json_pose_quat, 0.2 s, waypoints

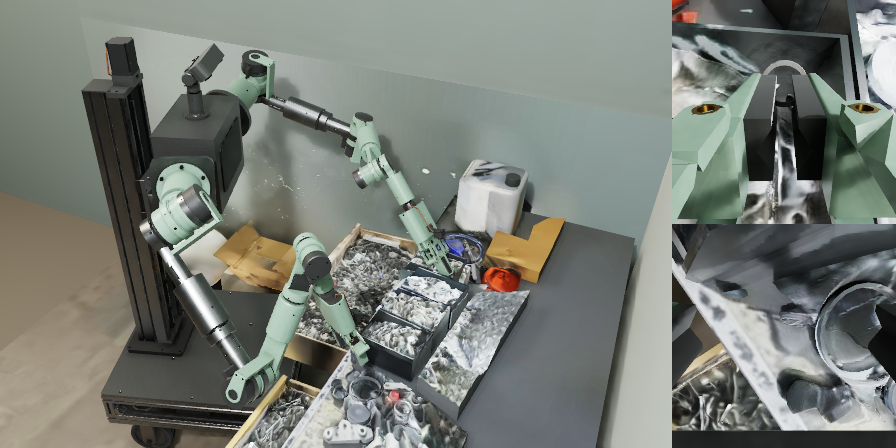R 416 -449 56, 31 2 -95, 60 -78 18, 75. L 641 -126 74, 54 -42 -73, -45 -88 17, 7. Camera 494 -1559 1190, -9 82 -56, 99 11 0
{"right": {"position": [0.416, -0.449, 0.056], "rotation": [0.043, 0.931, 0.329, 0.153], "gripper": 0.075}, "left": {"position": [0.641, -0.126, 0.074], "rotation": [0.161, 0.912, -0.188, 0.328], "gripper": 0.007}}

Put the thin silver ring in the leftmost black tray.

{"left": {"position": [0.642, -0.127, 0.073], "rotation": [0.158, 0.912, -0.193, 0.325], "gripper": 0.004}}
